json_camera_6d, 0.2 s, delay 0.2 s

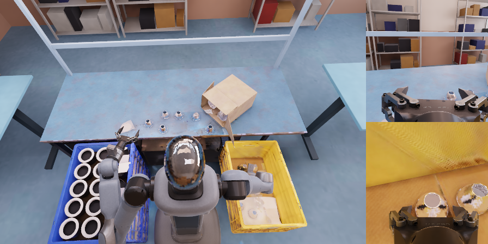R 544 407 1720, 13 -3 99, 97 20 -12, 85. L -327 38 1218, 24 -69 69, 97 19 -14, 103. Camera 1298, -2 -53 -85
{"right": {"position": [0.544, 0.407, 1.720], "rotation": [0.192, -0.980, -0.055, 0.973, 0.197, -0.121], "gripper": 0.085}, "left": {"position": [-0.327, 0.038, 1.218], "rotation": [0.039, -0.700, -0.713, 0.971, 0.195, -0.138], "gripper": 0.103}}

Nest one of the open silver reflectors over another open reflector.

{"right": {"position": [0.543, 0.395, 1.697], "rotation": [0.194, -0.979, -0.053, 0.973, 0.199, -0.119], "gripper": 0.086}, "left": {"position": [-0.327, 0.038, 1.218], "rotation": [0.039, -0.700, -0.713, 0.971, 0.195, -0.138], "gripper": 0.103}}
